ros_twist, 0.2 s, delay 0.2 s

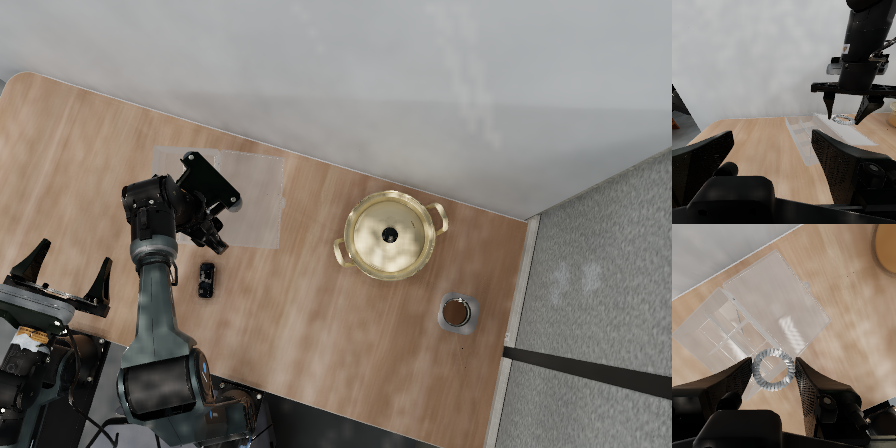R 307 -1 109, 10 -5 -99, -45 -89 0, 53. L 178 161 159, 98 3 -20, 3 -100 -4, 100. Camera 221 -277 1121, 14 5 -99, 31 -95 0

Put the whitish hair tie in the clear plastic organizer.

right_twist: {linear: {x: -0.025, y: 0.085, z: -0.023}, angular: {x: 0.04, y: 0.04, z: -0.06}}
right_gripper: {position: 0.048}
left_twist: {linear: {x: 0.000, y: 0.000, z: 0.000}, angular: {x: 0.00, y: 0.00, z: 0.00}}
left_gripper: {position: 0.100}
